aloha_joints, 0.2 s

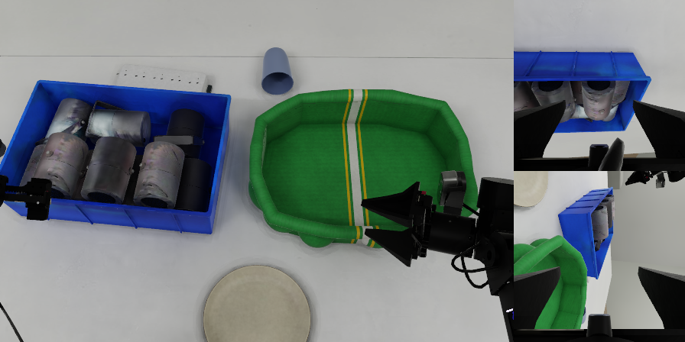R joints -8 68 59 -43 -70 41, 265 -170 203, 31 92 -25, 9 23 97, 88. L joints 21 84 95 -77 7 22, 302 387 199, 44 1 -90, 6 100 4, 87. Camera -33 -5 862, 50 1 -86, 1 -100 -1
[0.370, 1.465, 1.659, -1.347, 0.128, 0.386, 0.99, -0.134, 1.193, 1.038, -0.746, -1.220, 0.717, 1.00]

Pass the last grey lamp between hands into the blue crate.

[0.401, 1.399, 1.637, -1.378, 0.134, 0.402, 1.00, -0.134, 1.193, 1.038, -0.746, -1.220, 0.717, 1.00]
